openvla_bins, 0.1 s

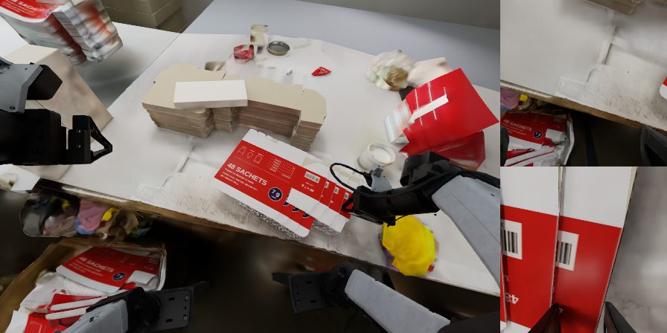R 288 124 497, -24 35 91, 90 42 8, 31. L -298 -32 290, -8 4 100, 100 -4 8, 98. Camera 551, 5 -51 -86

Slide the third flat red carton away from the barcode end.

131 122 116 128 128 128 91 128 128 128 128 128 128 255
